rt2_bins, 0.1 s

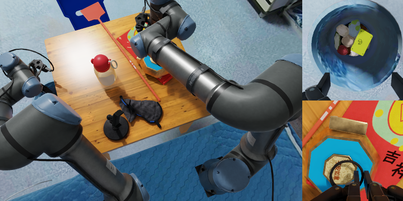R 616 -207 182, 0 0 -100, 84 -55 0, 10. L 686 399 -5, 0 0 -100, -74 -67 0, 88. Camera 79 28 1046, 33 -12 -94, -35 -94 0

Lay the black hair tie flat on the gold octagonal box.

0 128 128 128 128 128 128 255 128 128 128 128 128 128 0
